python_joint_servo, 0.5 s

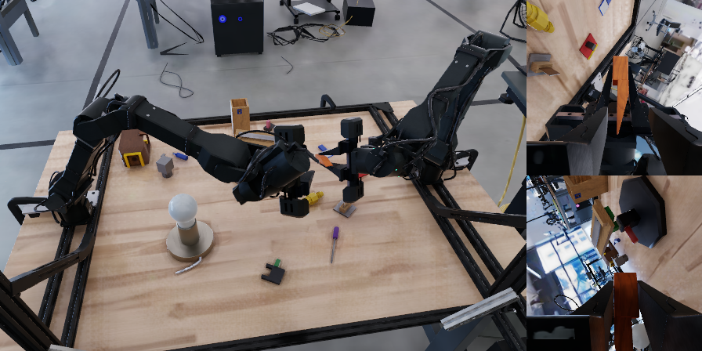R joints 35 81 42 -18 64 167, -33 -143 162, 62 70 -36, -50 -1 -87, 18. L joints -23 125 102 -17 -57 -148, -88 -95 200, 60 -72 -35, 51 1 86, 32. Camera -659 95 726, 72 -11 -69, -15 -99 0
right.servo_j([0.615, 1.414, 0.726, -0.322, 1.116, 2.917])
right.gripper.move(0.018)
left.servo_j([-0.408, 2.178, 1.781, -0.288, -1.001, -2.585])
left.gripper.move(0.032)

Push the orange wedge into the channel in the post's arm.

right.gripper.move(0.000)
left.servo_j([-0.356, 2.232, 1.791, -0.169, -0.969, -2.502])
